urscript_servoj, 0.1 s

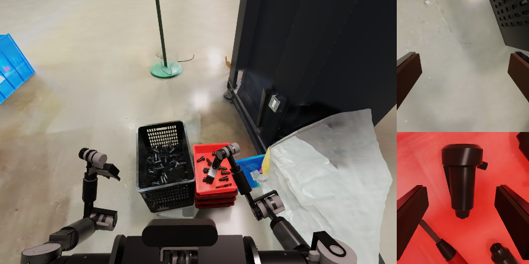R joints 148 -99 -112 -65 24 113 -36, 531 -111 288, 7 16 -98, 92 -38 0, 48. L joints -122 -88 100 -113 -19 135 -8, 509 454 353, 11 -12 -99, -24 -97 9, 62. Camera -84 -36 1415, 67 -1 -75, -1 -100 0
servoj([2.5837, -1.7277, -1.9621, -1.1265, 0.4136, 1.9657, -0.6315]) # right
rq_move(91) # right
servoj([-2.1247, -1.5281, 1.7477, -1.9684, -0.3259, 2.3559, -0.1474]) # left
rq_move(43) # left

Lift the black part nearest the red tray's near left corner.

servoj([2.5673, -1.7244, -1.9701, -1.1133, 0.4102, 1.9386, -0.6379]) # right
rq_move(94) # right
servoj([-2.1296, -1.5277, 1.7392, -1.9707, -0.3557, 2.3349, -0.1098]) # left
rq_move(46) # left
